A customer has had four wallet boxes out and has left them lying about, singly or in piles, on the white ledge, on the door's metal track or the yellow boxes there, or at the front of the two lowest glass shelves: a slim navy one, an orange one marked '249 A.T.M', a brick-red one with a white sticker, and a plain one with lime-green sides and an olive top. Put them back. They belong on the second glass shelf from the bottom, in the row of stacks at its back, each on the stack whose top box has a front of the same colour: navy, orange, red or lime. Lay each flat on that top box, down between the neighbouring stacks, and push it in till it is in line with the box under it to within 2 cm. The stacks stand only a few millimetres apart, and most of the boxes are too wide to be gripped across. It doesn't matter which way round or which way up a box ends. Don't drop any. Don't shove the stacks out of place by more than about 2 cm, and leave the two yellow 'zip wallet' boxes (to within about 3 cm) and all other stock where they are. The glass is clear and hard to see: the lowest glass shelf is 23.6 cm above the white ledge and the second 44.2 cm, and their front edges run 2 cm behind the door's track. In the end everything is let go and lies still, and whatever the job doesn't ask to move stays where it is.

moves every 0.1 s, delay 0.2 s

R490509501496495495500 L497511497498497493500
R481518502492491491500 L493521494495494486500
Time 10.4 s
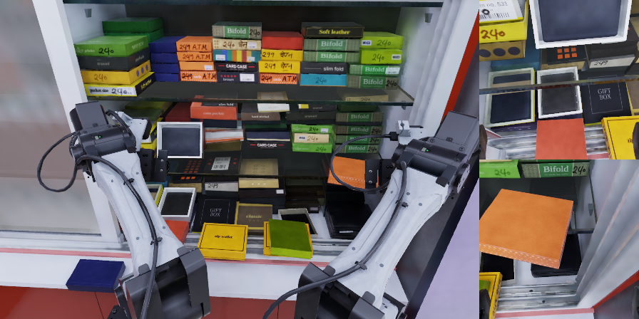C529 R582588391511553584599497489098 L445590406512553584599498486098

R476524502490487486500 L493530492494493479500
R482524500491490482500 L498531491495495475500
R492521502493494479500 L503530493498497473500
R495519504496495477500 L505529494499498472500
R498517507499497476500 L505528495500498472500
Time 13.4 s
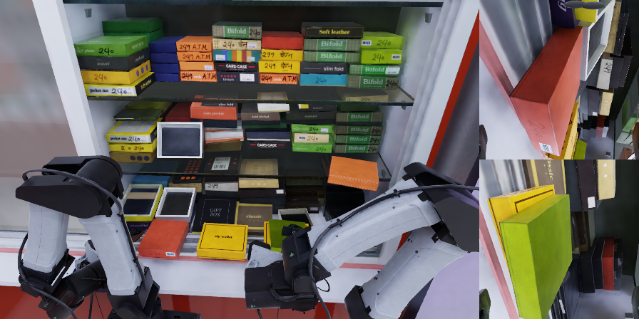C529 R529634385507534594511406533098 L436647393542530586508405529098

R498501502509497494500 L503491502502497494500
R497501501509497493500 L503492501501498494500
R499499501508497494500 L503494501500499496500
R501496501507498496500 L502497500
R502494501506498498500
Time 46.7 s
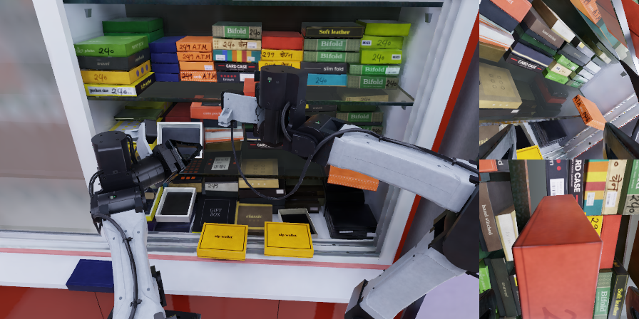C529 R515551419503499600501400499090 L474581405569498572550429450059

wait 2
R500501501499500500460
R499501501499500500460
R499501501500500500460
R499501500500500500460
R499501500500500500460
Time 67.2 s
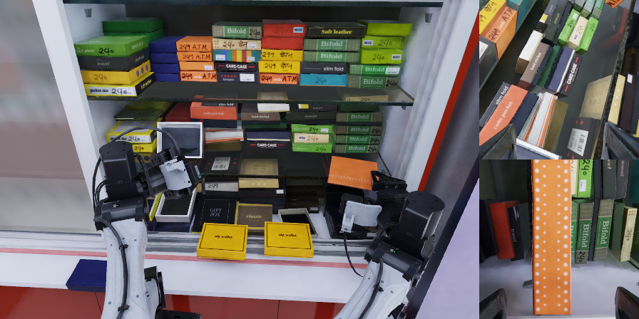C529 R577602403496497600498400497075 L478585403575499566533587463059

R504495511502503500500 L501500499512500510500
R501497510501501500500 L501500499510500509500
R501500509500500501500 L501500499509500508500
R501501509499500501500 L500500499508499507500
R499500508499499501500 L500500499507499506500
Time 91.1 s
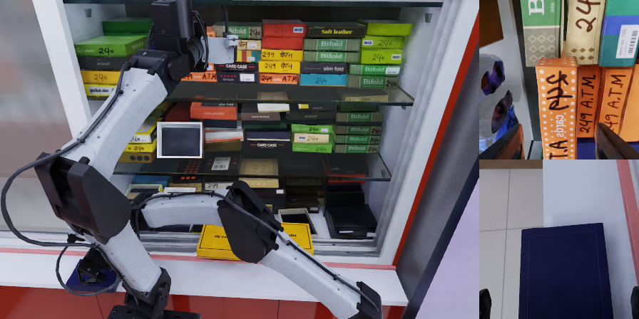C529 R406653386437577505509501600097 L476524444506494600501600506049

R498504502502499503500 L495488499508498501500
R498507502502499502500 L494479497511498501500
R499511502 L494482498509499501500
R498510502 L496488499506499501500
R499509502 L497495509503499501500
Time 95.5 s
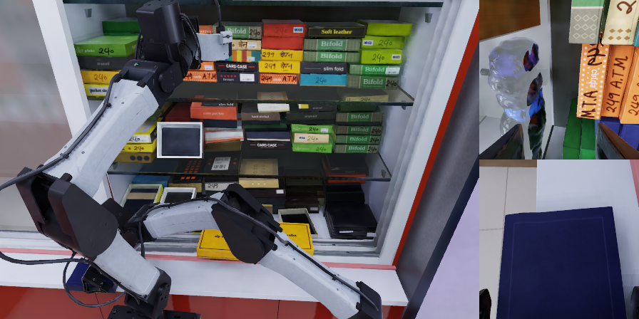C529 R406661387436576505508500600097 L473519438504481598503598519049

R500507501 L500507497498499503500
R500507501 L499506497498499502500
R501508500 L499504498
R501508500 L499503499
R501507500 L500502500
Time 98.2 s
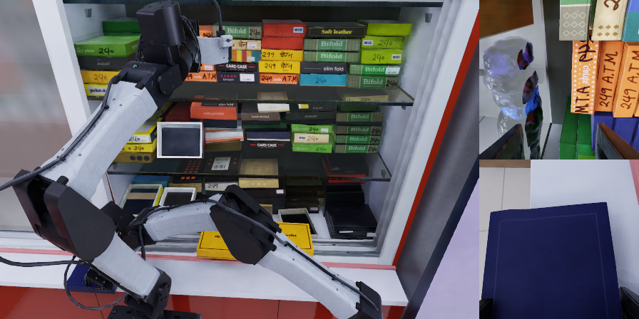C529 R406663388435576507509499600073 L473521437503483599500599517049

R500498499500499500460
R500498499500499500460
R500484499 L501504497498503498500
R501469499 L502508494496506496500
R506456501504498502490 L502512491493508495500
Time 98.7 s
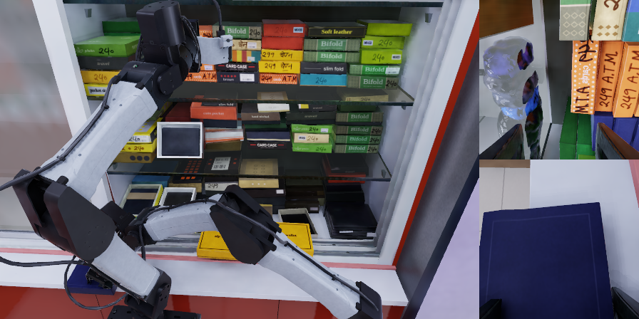C529 R406663388436576507509499600068 L473521437503483599501599517049

R510445504508496504490 L502514487492509494500
R511444505509496505490 L501512488493508495500
R516438509513496507490 L500512489494507495500
R521437513516495508490 L500513491493507495500
R525442514518495507490 L501514491493507495500
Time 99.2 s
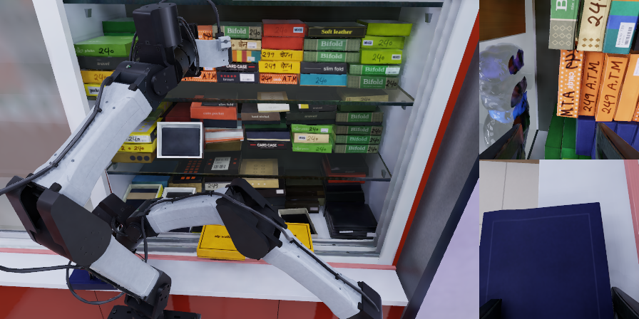C529 R410656387437577507505496600068 L474523434510489599508599510049

R525440516520495509490 L502516491492508495500
R525440516522495510490 L502516489492508495500
R525443515522495510490 L502516489491507496500
R525442515523496511490 L502517489491508495500
R526442515523496512490 L502518489491508495500
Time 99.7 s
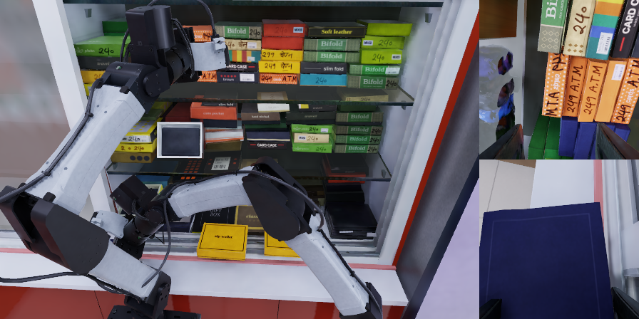C529 R422644390434574514498480598068 L474527431517495598515599503049

R527445515522497511490 L502516489492507495500
R528445515523497512490 L504516487491508495500
R528444516524498513490 L504517487490508495500
R527449514522498512490 L503517489491508495500
R527448514523499512490 L503516487491508494500
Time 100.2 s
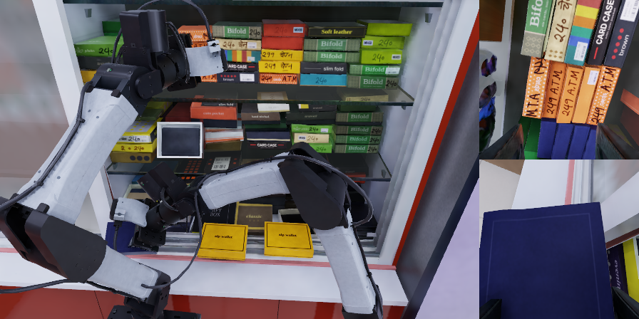C529 R434632393428565524494460592068 L475531427525502597521598493049

R529447515524499513490 L504516485491509494500
R527451513522499512490 L505516486491509494500
R529450514523500513490 L505517486490509494500
R530449514524500514490 L506519486489509494500
R527454511522500512490 L506517487490509495500
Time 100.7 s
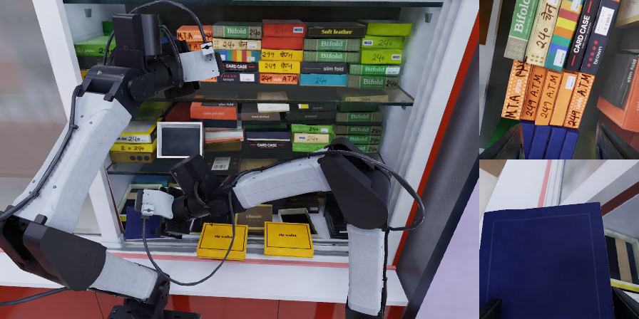C529 R447622396421552533495442581068 L476535423534507594527595483049

R529452511523500513490 L507518485489509494500
R530450511525499514490 L507519484489510493500
R528456509522499512490 L507517485490509494500
R529454508523499513490 L507518484489509494500
R529451506525498513490 L508517482488511493500
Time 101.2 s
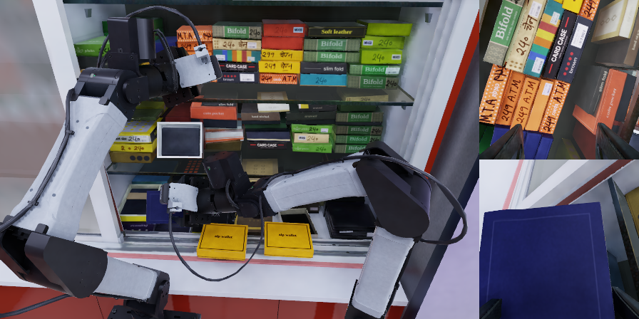C529 R459613401417537542501425566068 L477539419543514589532590471049

R525458502521498512490 L507516485489509494500
R528455503523498512490 L507517482488510493500
R530453502525498513490 L510519480488512492500
R526460500522498511490 L508517482489510493500
R529456500523499512490 L510518481488511493500
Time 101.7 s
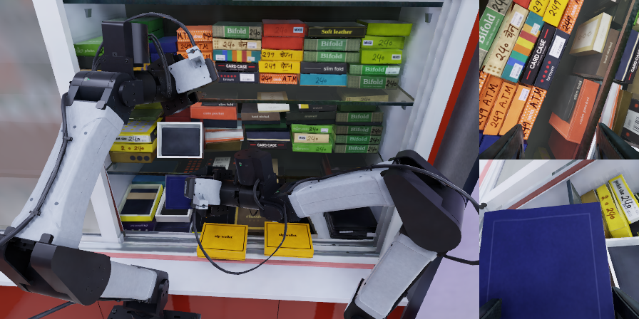C529 R470605404414520548508413549068 L479543414552518583536584459049

R530453498525498513490 L511517477487512492500
R526459497522498511490 L508516482488510493500
R529456497523500512490 L509519480487511493500
R531454495525500512490 L511519477486512492500
R527461493522499510490 L510517478488510493500
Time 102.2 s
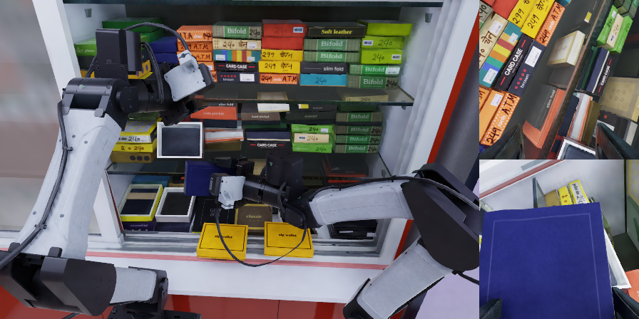C529 R482596407413501550516406530068 L481547408562521576538576447049

R530458493523500511490 L511517476487511492500
R531455491525500511490 L511518475485512491500
R528462490522500510490 L509517478487511492500
R530460489522501509490 L510517477486512491500
R527461486522501509490 L510516476486512491500
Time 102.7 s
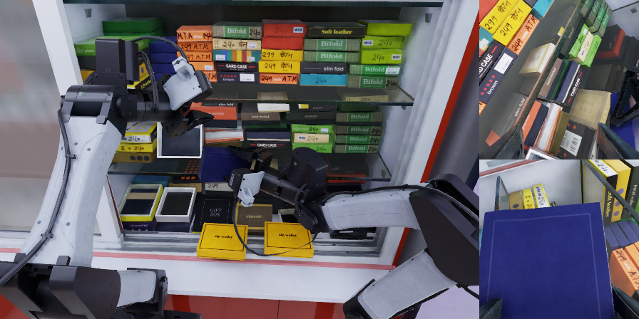C529 R492587408414483548525404510068 L484552402571525566538565434049

R528464486521501508490 L510515475487512491500
R521471488517501507490 L508511479489509493500
R518475487515501506490 L508510480490509494500
R516478487513500505490 L506508483491508494500
R517480488512501504490 L505509484491507494500
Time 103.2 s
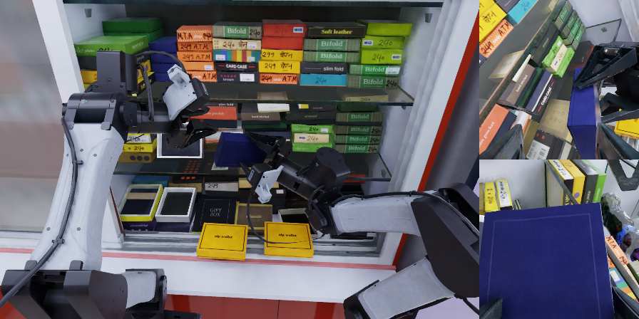C529 R501578407417467545532406491068 L486557397580525555536553423049

R516481490511502504490 L505509485492506494500
R513483489510501504490 L505507484493506495500
R512485490509501504490 L505506486493506495500
R513486491508502504490 L504505487494505496500
R513487492507502504490 L504506488493505496500
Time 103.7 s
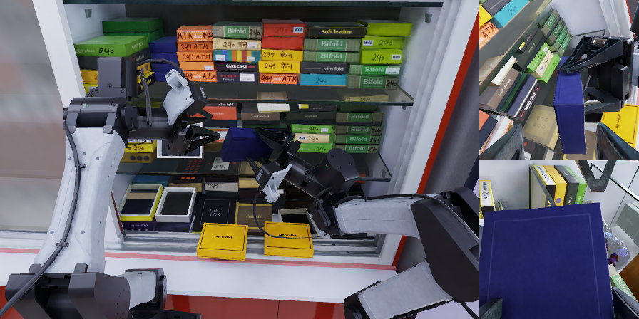C529 R505574404418461541534408481068 L487559394584524548534546418049

R511488493506501504490 L503506488494504496500
R508490494504501503490 L502505490495504497500
R506492494503501503490 L502504492496503497500
R505494496502501503490 L502503493497503498500
R505494496501501503490 L502503494497502498500
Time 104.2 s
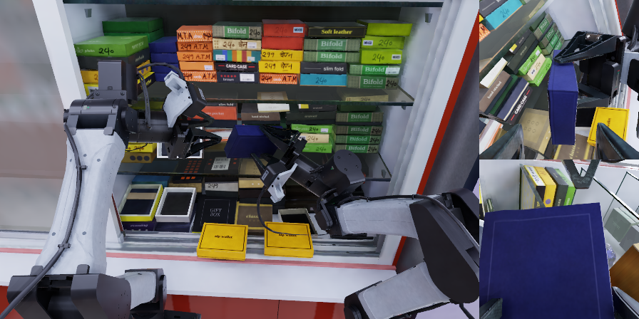C529 R508572403418457538536410475068 L488560392586524545533542415049

R505494497501502503490 L501502494497502498500
R505496498500502503490 L501502494498502499500
R504496499 L501501496
R503498502 L501501497
R502499503
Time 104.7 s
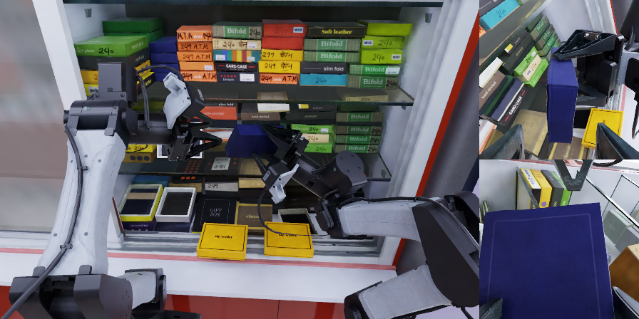C529 R508571402419455537537411473068 L489560391587523543532539414049

R501500502
hold
hold
hold
hold
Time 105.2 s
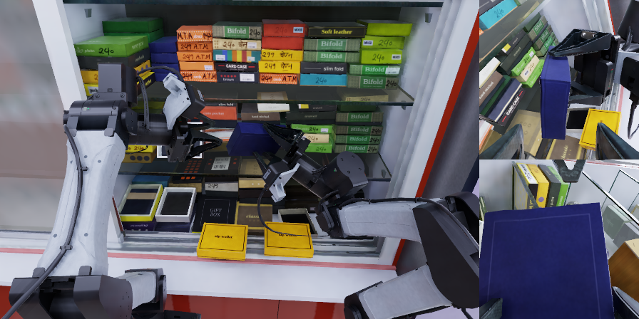C529 R509570402420454539538411473068 L489561391587523543532539413049

hold
L509501507500501500510
L518502513500503501510
L523503518500501501506
L520500525501496500500
L516500528501492500500
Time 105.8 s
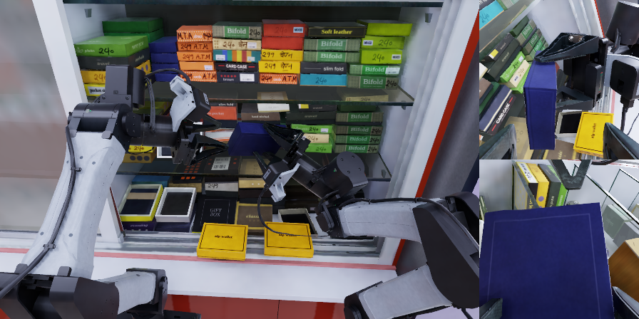C529 R509570402420454540538411473068 L493562389590524535524539411059

L509498526501491499500
L507496523501492499500
L507497519501493499500
L509498516501494499500
L509499515501495499500
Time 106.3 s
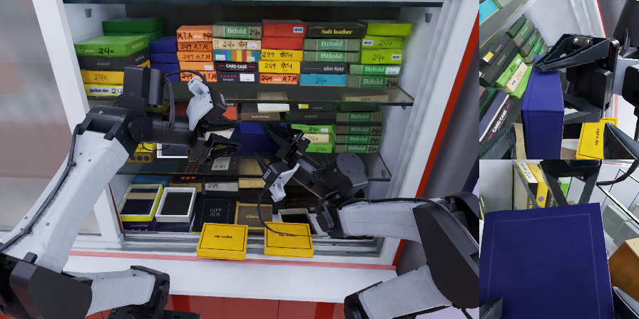C529 R509570402420454540538411473068 L499564394590525536524539411059

L507498516501494498500
L507497516501495498500
L508498515501495498500
L506497512501496498500
L504496511501496499500
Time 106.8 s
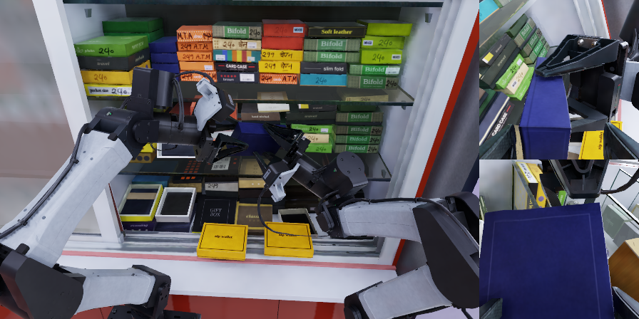C529 R509570402420454540538411473068 L502565396590525536525539411059

L501495510501496499500
L501495509501496499500
L501494508501496498500
L501493507501497498500
L500494506501497498500
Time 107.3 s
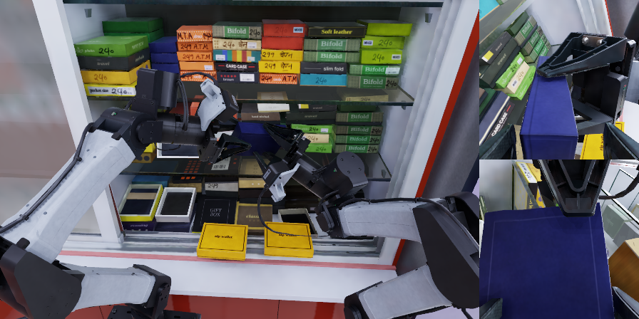C529 R509570402420454540538411473068 L503565397589526537526539412059

L500496504
L500496502
L500497500
hold
hold
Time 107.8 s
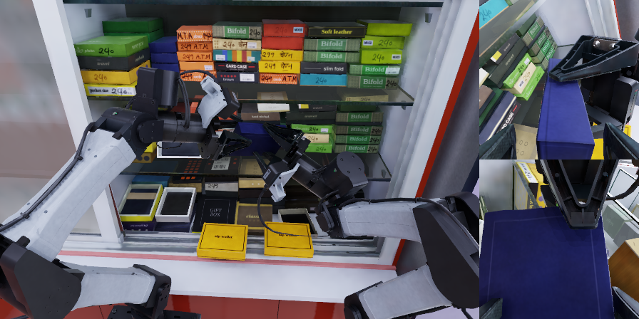C529 R509570403420454540538411473068 L503564399588524540529539413059

hold
hold
L501500499500501500460
L501500500500501500460
L501500500500501500460
L500499502501500500473
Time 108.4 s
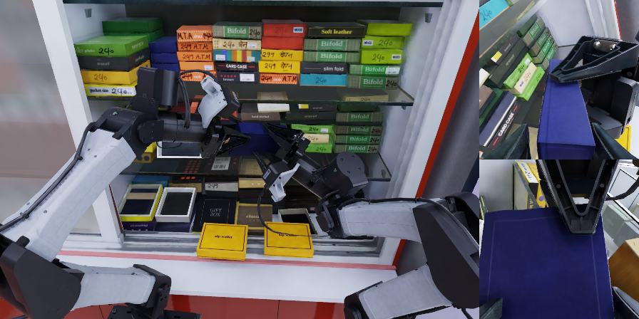C529 R509570403420454540538411473068 L503564399588524540529539412034

L500500502501500500474
L500500502501500500474
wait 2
R500500500500499499531
R500500500500499499531
R499500500500499499527
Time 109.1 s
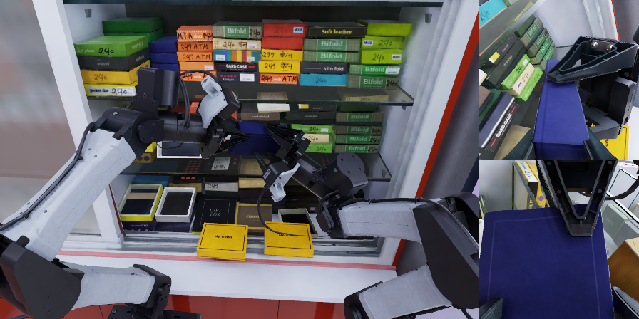C529 R509570403421454540538411473069 L503564399589524539528539412026

hold
L500498498
R500499502 L500498499
R500499502
R512507496497501500500
